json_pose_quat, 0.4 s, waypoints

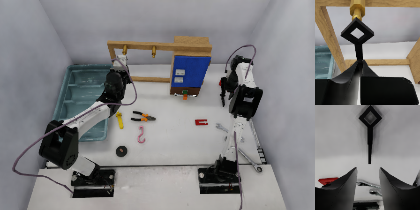R 429 -419 67, 2 1 -100, -17 -99 -2, 39. L 456 147 283, 100 -7 -2, -7 -100 1, 6. Camera -167 10 942, 53 -2 -85, -2 -100 1
{"right": {"position": [0.429, -0.419, 0.067], "rotation": [0.007, -0.996, 0.085, -0.008], "gripper": 0.039}, "left": {"position": [0.456, 0.147, 0.283], "rotation": [0.029, 0.714, -0.022, 0.699], "gripper": 0.006}}

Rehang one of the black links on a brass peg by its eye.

{"right": {"position": [0.430, -0.419, 0.071], "rotation": [0.007, -0.996, 0.084, -0.014]}, "left": {"position": [0.465, 0.147, 0.286], "rotation": [0.028, 0.713, -0.026, 0.700], "gripper": 0.000}}
